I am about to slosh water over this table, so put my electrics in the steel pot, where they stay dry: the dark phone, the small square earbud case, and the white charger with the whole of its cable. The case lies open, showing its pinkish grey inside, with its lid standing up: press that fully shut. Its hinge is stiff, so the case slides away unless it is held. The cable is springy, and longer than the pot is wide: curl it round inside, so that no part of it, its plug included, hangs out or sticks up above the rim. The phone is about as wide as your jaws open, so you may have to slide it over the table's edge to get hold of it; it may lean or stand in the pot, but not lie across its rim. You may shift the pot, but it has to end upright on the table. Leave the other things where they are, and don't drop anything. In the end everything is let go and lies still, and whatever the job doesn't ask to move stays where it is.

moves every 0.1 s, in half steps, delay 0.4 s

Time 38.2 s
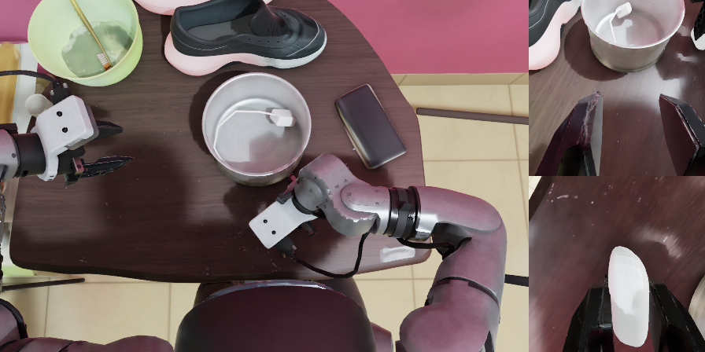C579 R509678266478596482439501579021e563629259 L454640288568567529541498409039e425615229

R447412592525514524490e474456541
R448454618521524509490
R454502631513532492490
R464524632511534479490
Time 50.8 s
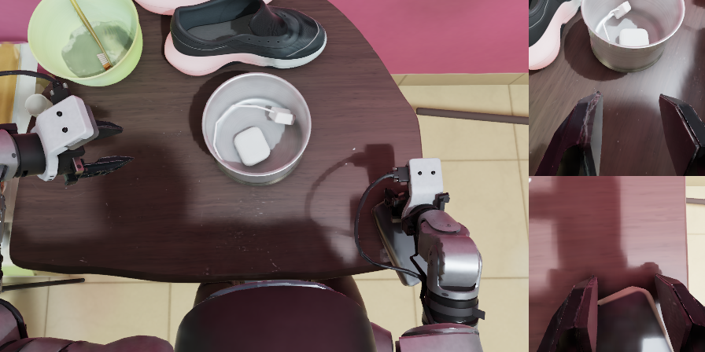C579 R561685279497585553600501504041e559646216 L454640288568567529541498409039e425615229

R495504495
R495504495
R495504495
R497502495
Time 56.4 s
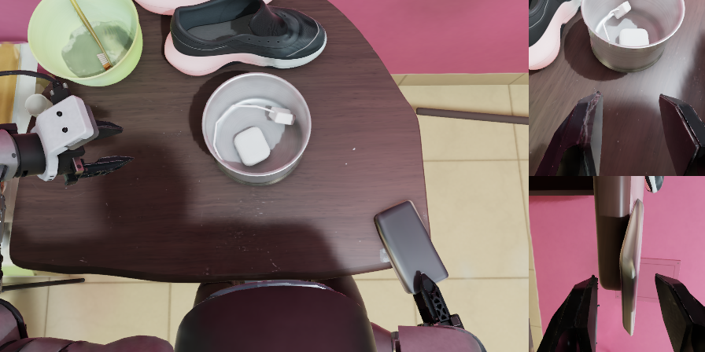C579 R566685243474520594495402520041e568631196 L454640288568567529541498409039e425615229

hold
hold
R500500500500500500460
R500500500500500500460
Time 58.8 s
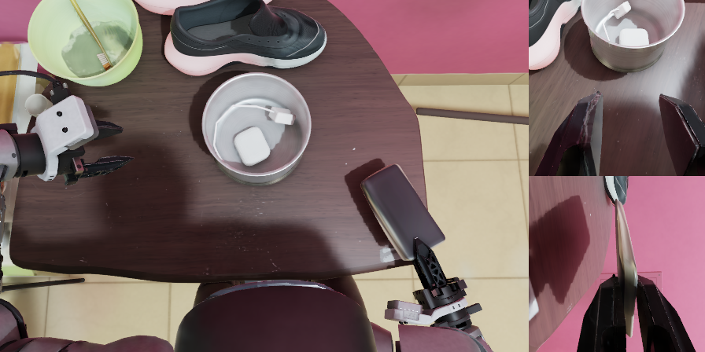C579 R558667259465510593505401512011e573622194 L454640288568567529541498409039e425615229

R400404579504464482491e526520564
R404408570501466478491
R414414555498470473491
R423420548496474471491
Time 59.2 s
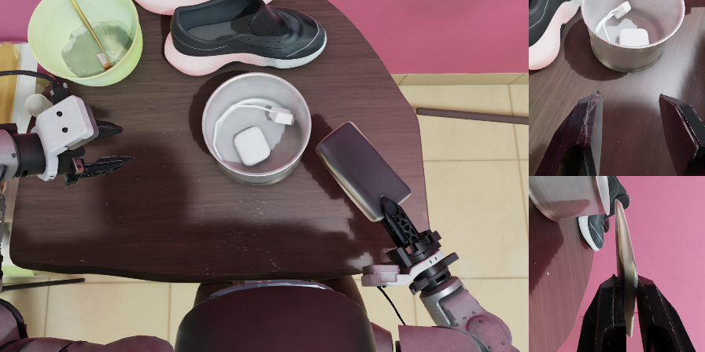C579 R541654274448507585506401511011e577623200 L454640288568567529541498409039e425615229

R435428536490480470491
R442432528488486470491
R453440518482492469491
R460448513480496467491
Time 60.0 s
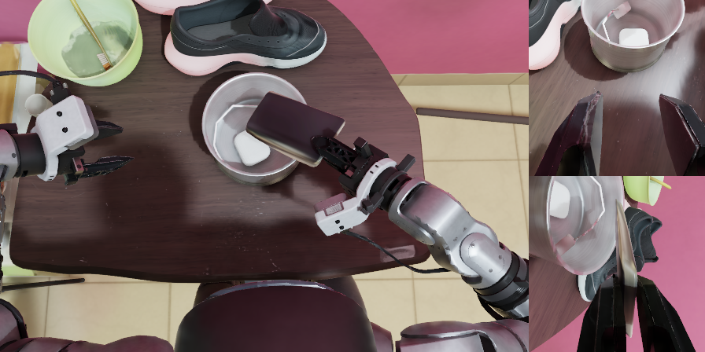C579 R517639289438552559457415530011e582626233 L454640288568567529541498409039e425615229

R490472511511502508491
R486462516517500510491
R485460518519500511491
R485458518521498511491
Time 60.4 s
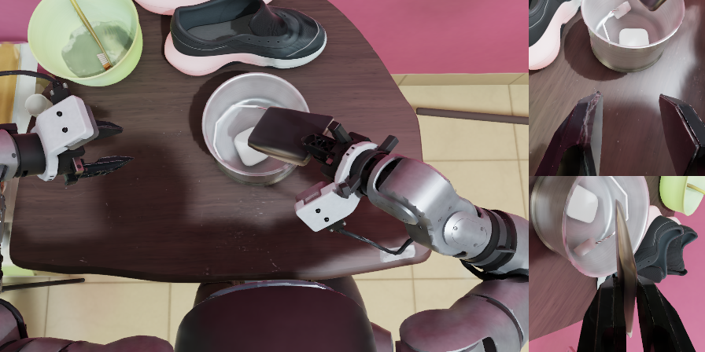C579 R515638288450572548442431544010e577625249 L454640288568567529541498409039e425615229

R490466515515500510491
R495478509509500505491
R497488506506500503491
R498494502
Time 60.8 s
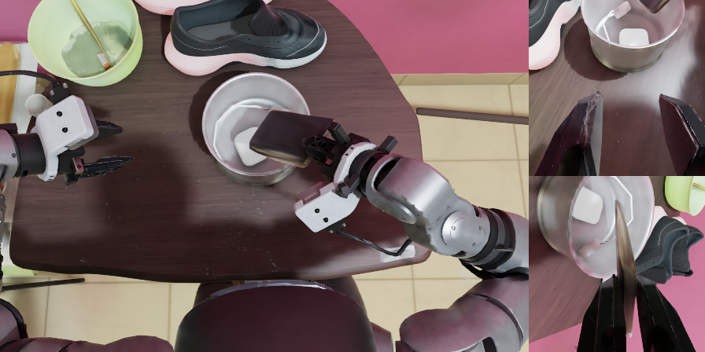C579 R514637288449571549443430543011e576625249 L454640288568567529541498409039e425615229

hold
hold
hold
hold
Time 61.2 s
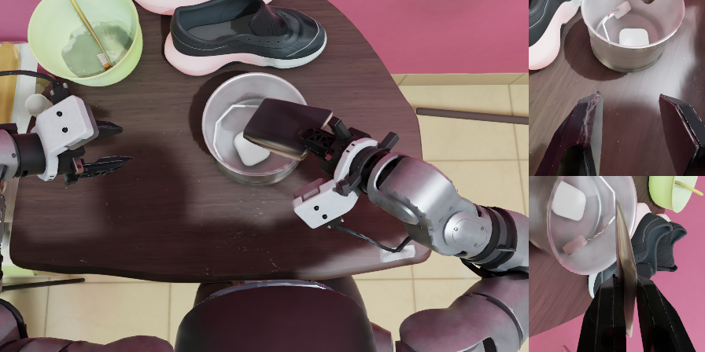C579 R513634289447568552445427540011e576625250 L454640288568567529541498409039e425615229

R493524507
R484546516498500498491
R475572521497500495491
R473584523495500493491
R470584524497498494491
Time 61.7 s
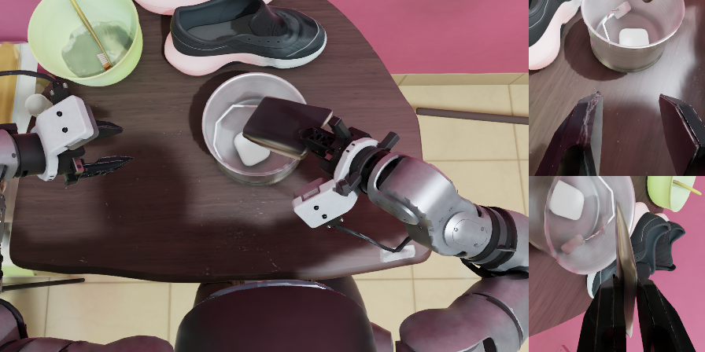C579 R513634290447567552445426540011e576625250 L454640288568567529541498409039e425615229

R473584523497498494491
R478572515499498494491
R485564508
R494546499
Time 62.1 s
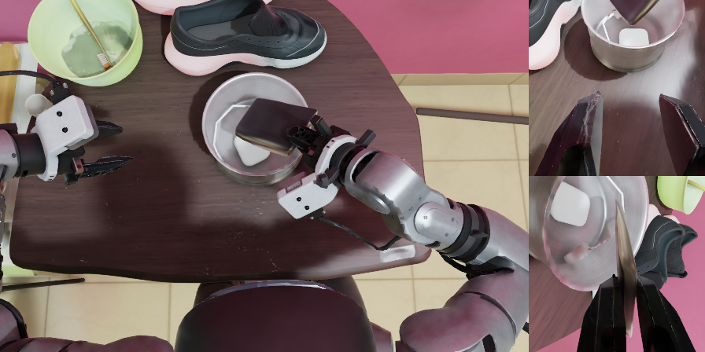C579 R509645294449569551445428541011e573629250 L454640288568567529541498409039e425615229

R503540492496498497491
R512524487
R519518482
R515512482
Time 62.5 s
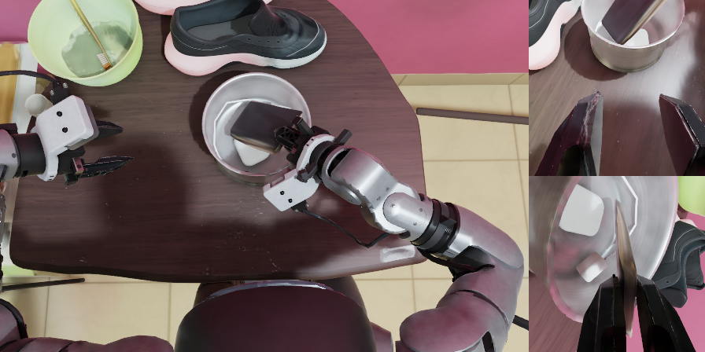C579 R506657297451570551443429542011e569633250 L454640288568567529541498409039e425615229

R504506486
R503506492
R503506492
R501506492
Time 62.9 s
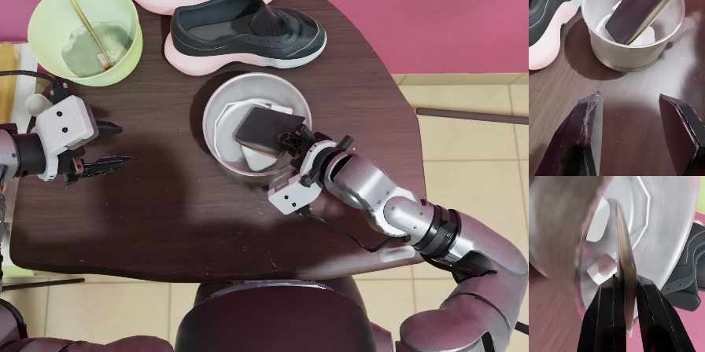C579 R507661296451570551442430541011e570633248 L454640288568567529541498409039e425615229

R501504492
R503504494
R503504494
R501504496
R500504498
hold
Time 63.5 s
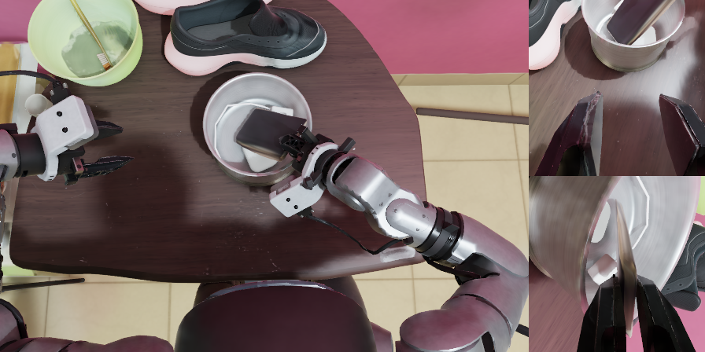C579 R508661295450570551442430541011e571633247 L454640288568567529541498409039e425615229

hold
R500500500498500498514
R498498502498500498510
R501490496500500500507
R503480492
R508478487
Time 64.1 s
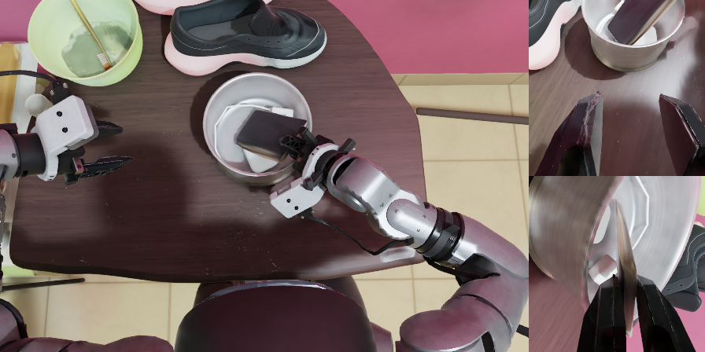C579 R508661295451571550442430542011e571633247 L454640288568567529541498409039e425615229

R512476487
R512474485503498505500
R515474482
R522454473
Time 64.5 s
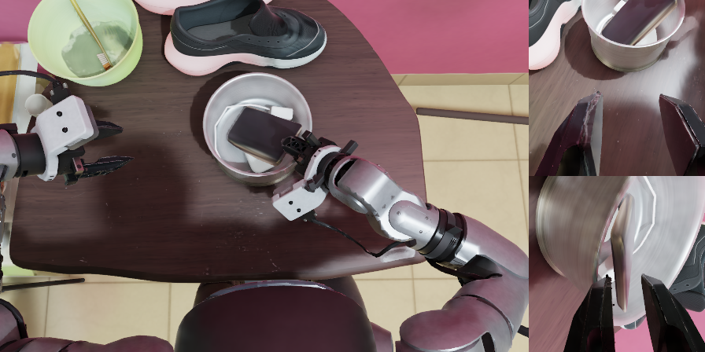C579 R510661293453573549440433544020e573632246 L454640288568567529541498409039e425615229

R527434465
R524432469505500505500
R516444474503498505500
R506466487
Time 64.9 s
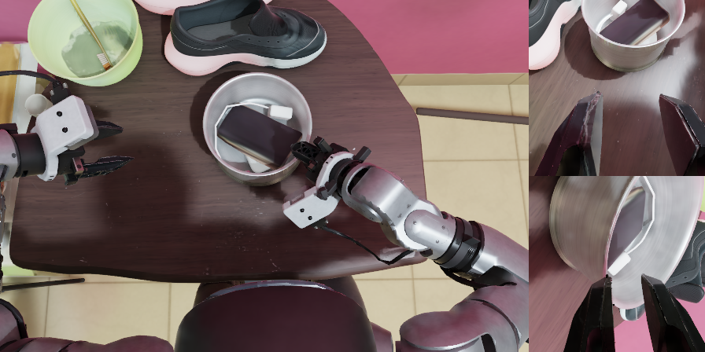C579 R513658290452573549441432543020e576630244 L454640288568567529541498409039e425615229

R501482496e501504494
R496494499e497512495
R498496502
R499496504
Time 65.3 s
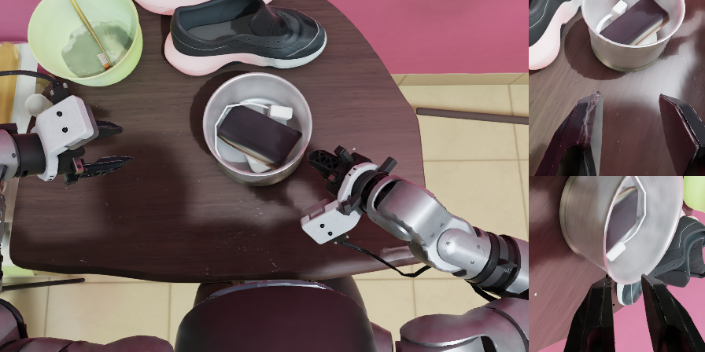C579 R518648285452572549441432543020e581625240 L454640288568567529541498409039e425615229

R499496504
R499498504
hold
hold
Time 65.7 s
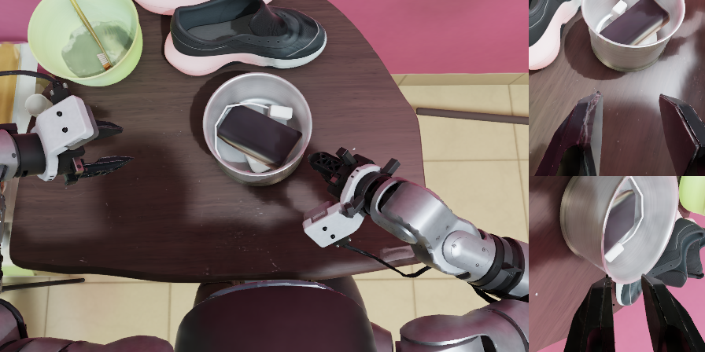C579 R518647284451572549441431543020e581625239 L454640288568567529541498409039e425615229

hold
hold
hold
hold
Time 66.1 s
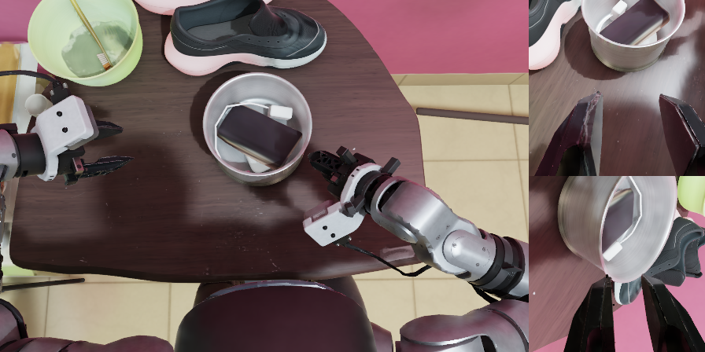C579 R518647284451572549441431542020e581625239 L454640288568567529541498409039e425615229

hold
hold
hold
hold
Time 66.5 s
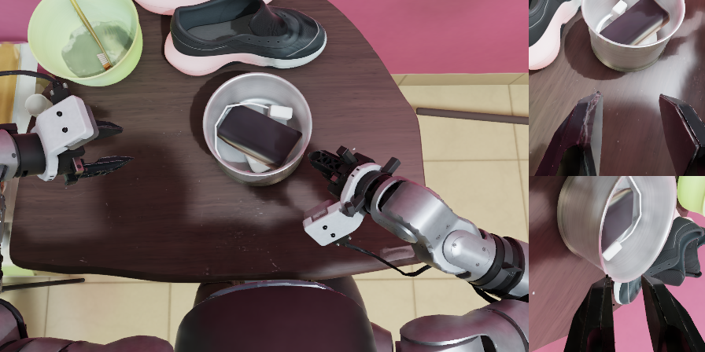C579 R518647284451572549441431542020e581625239 L454640288568567529541498409039e425615229

hold
hold
hold
hold
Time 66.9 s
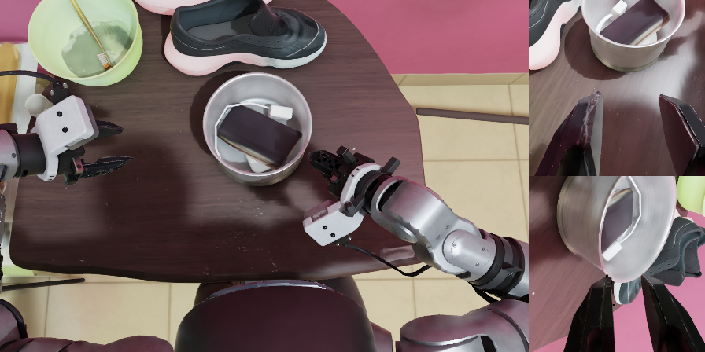C579 R518647284451572549442431542020e581625239 L454640288568567529541498409039e425615229

done
